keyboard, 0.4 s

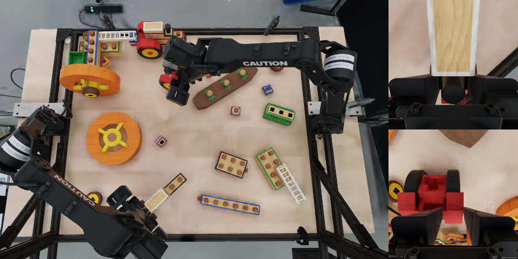R -59 701 307, -47 87 15, -30 0 -95, 31. L -152 719 -111, 2 100 0, 68 -1 -74, 31. Camera 805, 0 98 20, 100 0 0

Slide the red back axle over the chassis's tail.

R> r17 w1 x31 L> x31
